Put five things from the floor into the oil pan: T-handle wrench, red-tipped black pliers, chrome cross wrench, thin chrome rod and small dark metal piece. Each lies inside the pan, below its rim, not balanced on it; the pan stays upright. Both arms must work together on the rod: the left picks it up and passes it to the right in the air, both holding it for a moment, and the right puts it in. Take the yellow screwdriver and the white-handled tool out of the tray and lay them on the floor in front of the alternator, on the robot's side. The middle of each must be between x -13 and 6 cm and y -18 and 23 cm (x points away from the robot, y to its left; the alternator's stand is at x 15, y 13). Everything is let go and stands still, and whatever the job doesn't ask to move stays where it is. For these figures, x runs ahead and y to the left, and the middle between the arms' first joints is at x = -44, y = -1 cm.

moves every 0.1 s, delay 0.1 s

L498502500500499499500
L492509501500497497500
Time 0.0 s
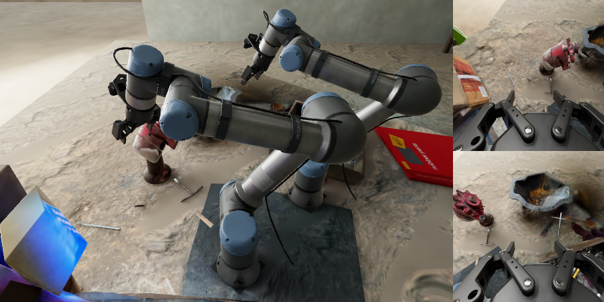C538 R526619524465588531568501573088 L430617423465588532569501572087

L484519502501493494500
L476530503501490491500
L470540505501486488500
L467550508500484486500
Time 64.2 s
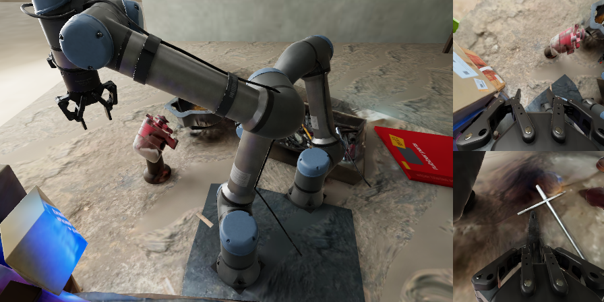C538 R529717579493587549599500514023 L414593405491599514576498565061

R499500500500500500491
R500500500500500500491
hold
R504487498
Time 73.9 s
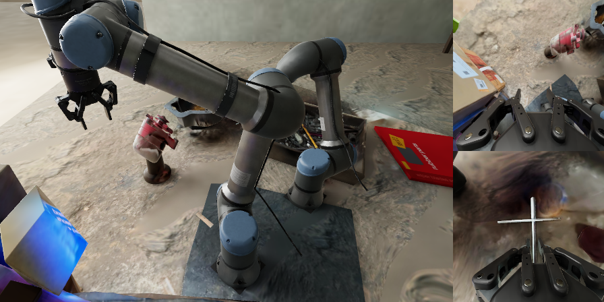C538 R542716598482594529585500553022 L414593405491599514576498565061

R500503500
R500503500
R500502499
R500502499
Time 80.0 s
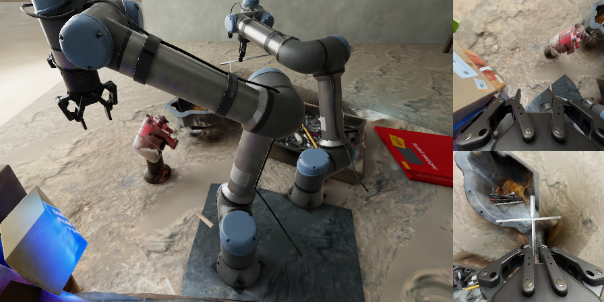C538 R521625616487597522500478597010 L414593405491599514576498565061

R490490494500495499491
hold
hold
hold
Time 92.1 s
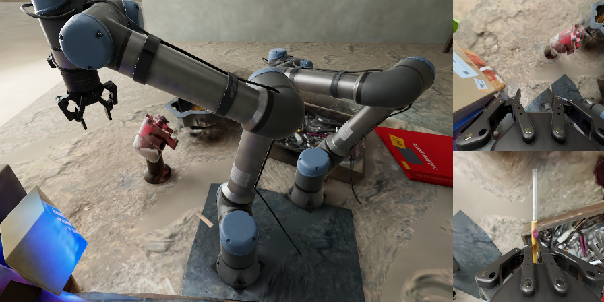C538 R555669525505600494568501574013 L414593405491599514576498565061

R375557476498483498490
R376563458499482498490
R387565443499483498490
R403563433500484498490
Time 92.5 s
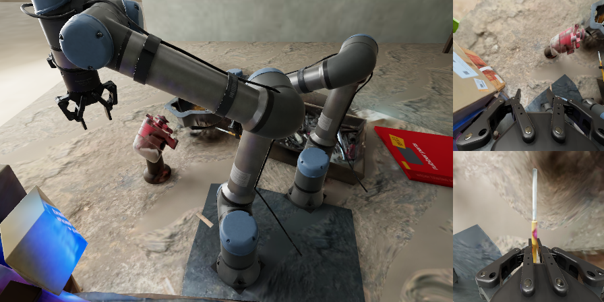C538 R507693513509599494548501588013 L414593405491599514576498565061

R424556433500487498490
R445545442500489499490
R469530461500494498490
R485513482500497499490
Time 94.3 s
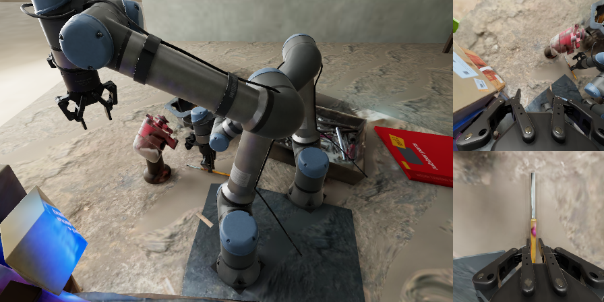C538 R484716491512599496535500594025 L414593405491599514576498565061

R509491502
R518482504
R531471508
R536467511
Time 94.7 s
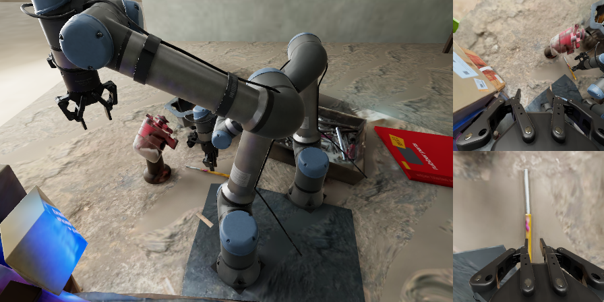C538 R489711492512599496535500594029 L414593405491599514576498565061

R541463515500501501518
R542463517500502501518
R543464518500509501517
R542466517501515501505
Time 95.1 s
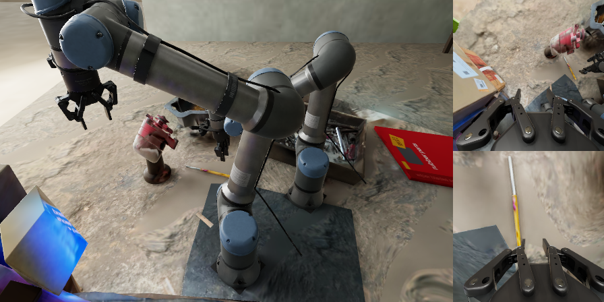C538 R502700497511599495536500593044 L414593405491599514576498565061

R542466518501520502500
R543465518501520502500
R543466519501519502500
R542467518501519502500
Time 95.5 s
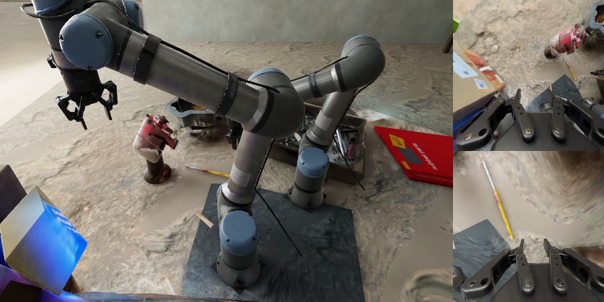C538 R517687503508600494557500582046 L414593405491599514576498565061

R540468518501518502500
R539468518501518502500
R539469518502517502500
R539468518502518502500
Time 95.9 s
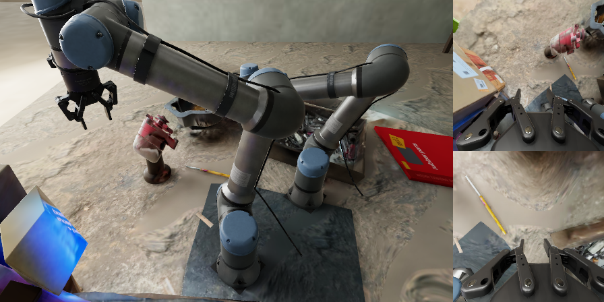C538 R532676510505600494574500568046 L414593405491599514576498565061

R539469519502518501500
R538469519502518501500
R538470519502517501500
R539469518502518501500
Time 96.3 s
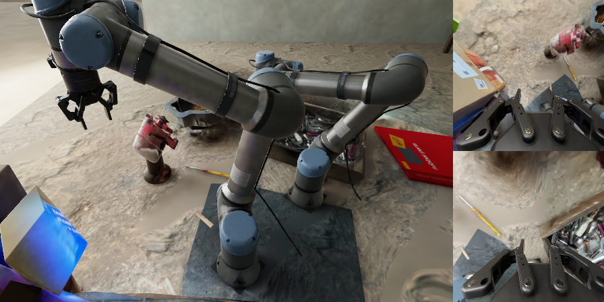C538 R546665516502600496587500550046 L414593405491599514576498565061

R539469519502518501500
R540469519502518501500
R525480512501511501500
R511491505501505500500
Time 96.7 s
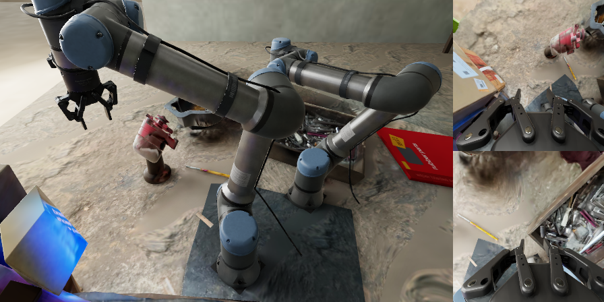C538 R560655523500600498595500530046 L414593405491599514576498565061

hold
hold
hold
R503505504
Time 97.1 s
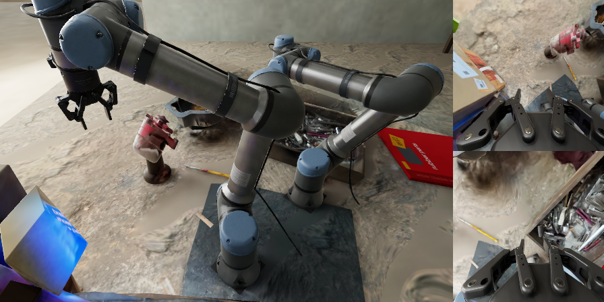C538 R561654523500600499596500528046 L414593405491599514576498565061

R513518516500502500500
R528538531500504500500
R546555542500506500500
R561566542500507500500
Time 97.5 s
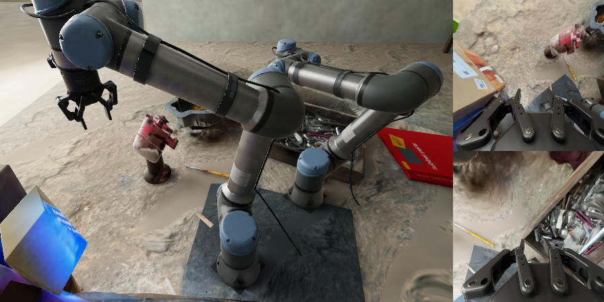C538 R569665532500600499597500525046 L414593405491599514576498565061

R572568534500508500500
R573565522501507500500
R564553511501506500500
R544535504500504500500
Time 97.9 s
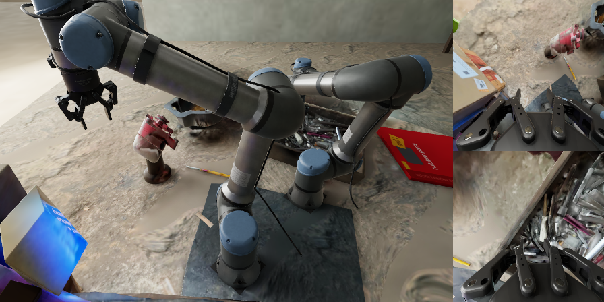C538 R591685542500600500599500517046 L414593405491599514576498565061

R521516500
R505504500
hold
hold
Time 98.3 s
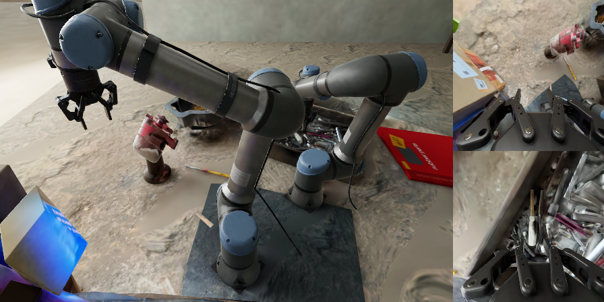C538 R599691542500600500599500514046 L414593405491599514576498565061

hold
R499514503
R498541508
R498553507
R499536504
R500511500
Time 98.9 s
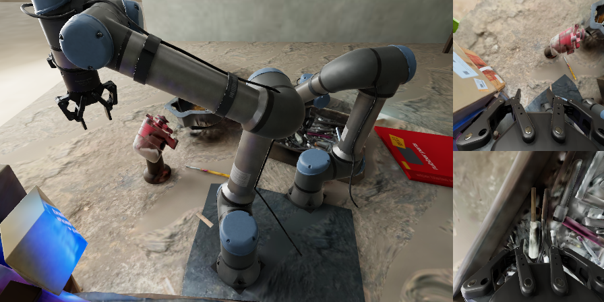C538 R599704544500600500599500514046 L414593405491599514576498565061

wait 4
R500501500
hold
R500502500
R500502499
R500503499
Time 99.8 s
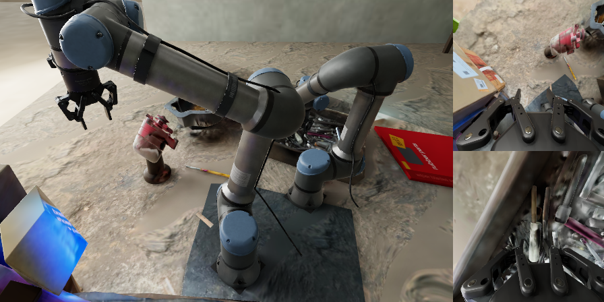C538 R598705544500600500599500514046 L414593405491599514576498565061

R500502500
R500503500
R500502500
R500502500
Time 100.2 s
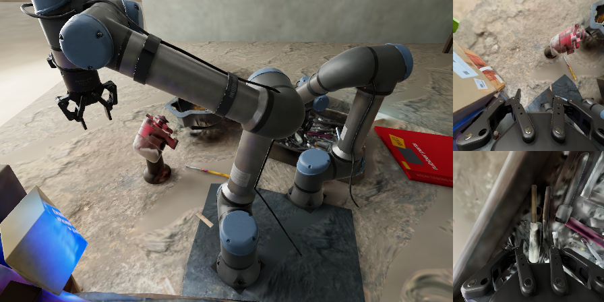C538 R598706544500600500599500514046 L414593405491599514576498565061

R500502500
R500503500
R500503499
R500503499
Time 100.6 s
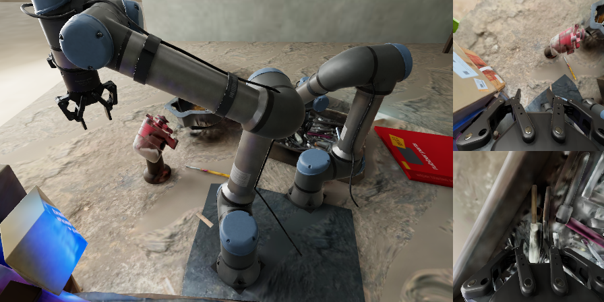C538 R598707544500600500599500514046 L414593405491599514576498565061

R500502499
hold
R500502500
hold
hold
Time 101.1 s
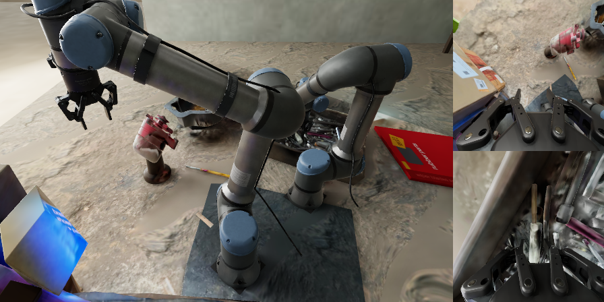C538 R598707544500600500599500514046 L414593405491599514576498565061

R500501500
R500502500
hold
R500500500
R500500500
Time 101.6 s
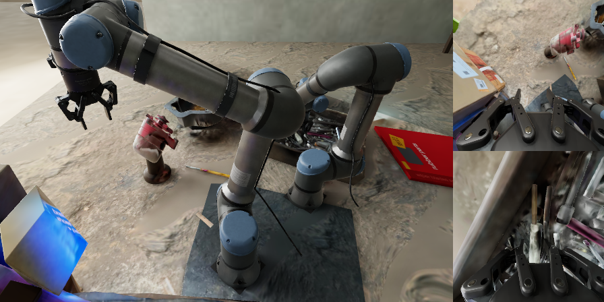C538 R598708545500600500599500514046 L414593405491599514576498565061

hold
R500499501
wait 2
R500498500
R500497499
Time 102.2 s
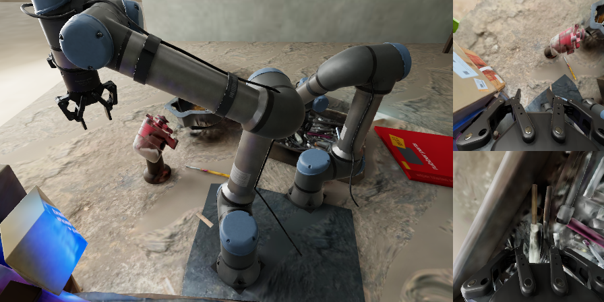C538 R598707545500600499599500514046 L414593405491599514576498565061

R500497499
R500498500
hold
hold
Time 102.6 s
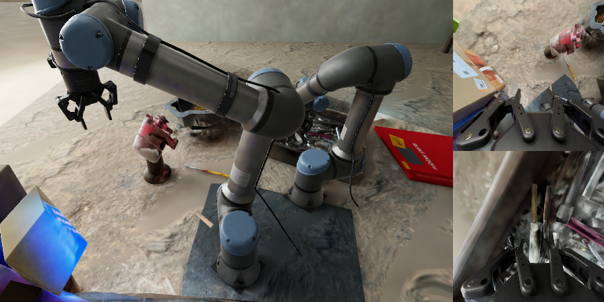C538 R598707544500600499599500514046 L414593405491599514576498565061

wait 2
R500499500500501500472
R500499500500501500472
R500500500500501500474
R500500500500500500489
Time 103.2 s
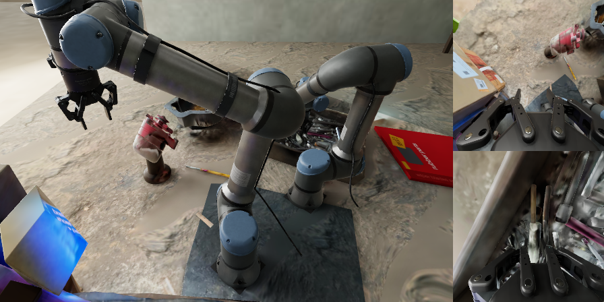C538 R599706544500600499599500513029 L414593405491599514576498565061

R500500500500500500490
R500500500500500500490
R500500500500500500490
hold
R502490495
R503479489
R502464482
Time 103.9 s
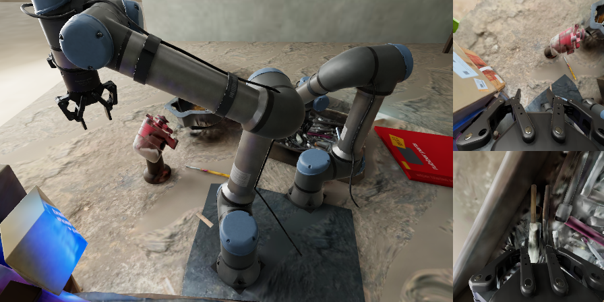C538 R599705543500600499599500513029 L414593405491599514576498565061

R500459479
R494453477
R490451477
R482450478
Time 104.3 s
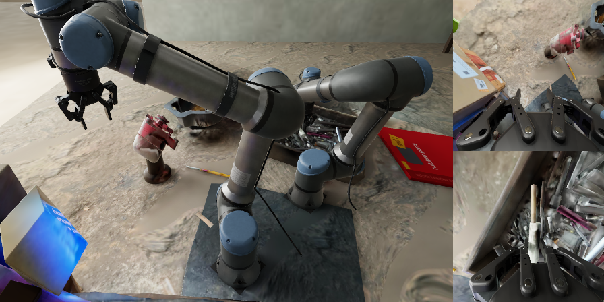C538 R598690536500600499599500513029 L414593405491599514576498565061

R478452479
R471455480
R469456481
R464458483
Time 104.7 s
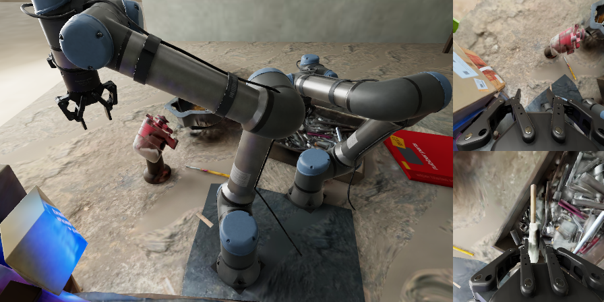C538 R590673528500600499599500513029 L414593405491599514576498565061

R463460484
R475475491
R489490496
hold
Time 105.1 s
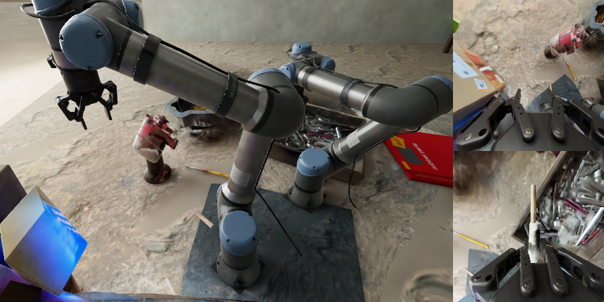C538 R579661523500600500599500513029 L414593405491599514576498565061

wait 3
R494504502500497500490
R478512507501492500490
R455525511501483500490
R432539511501475500490
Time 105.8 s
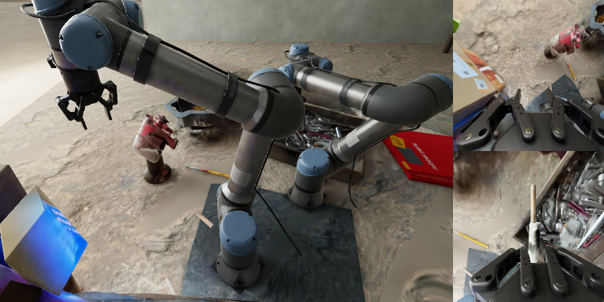C538 R574663525500600500598500519029 L414593405491599514576498565061

R414550505501469500490
R402558493501465501490
R399562478501462501490
R403564462501461501490
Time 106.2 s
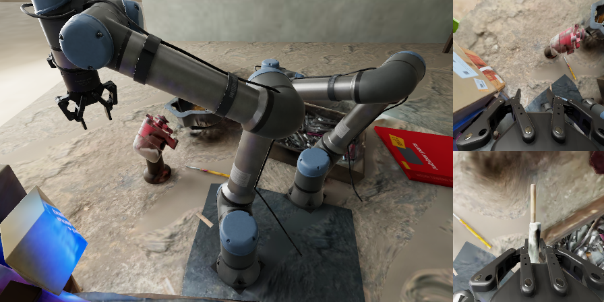C538 R544681526498600502584501555029 L414593405491599514576498565061

R413561450502462501490
R428556445502465501490
R445548447501470501490
R462537455500477500490
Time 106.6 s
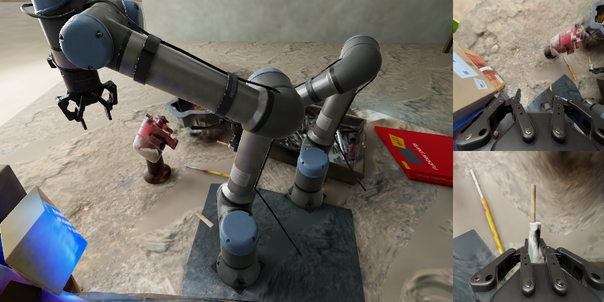C538 R513702508496600502550500586029 L414593405491599514576498565061

R478523470500485500490
R491510486500493500490
R498503497
hold
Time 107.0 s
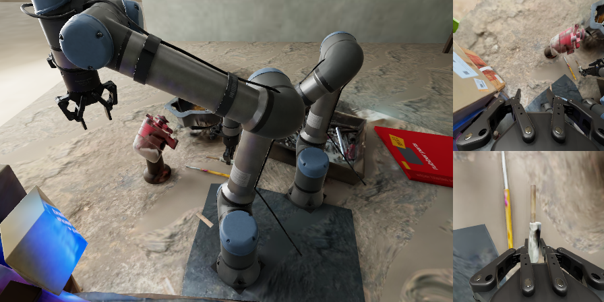C538 R505710499495600502535500594029 L414593405491599514576498565061

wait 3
R500506500
R500512500
R501517500
R501511500
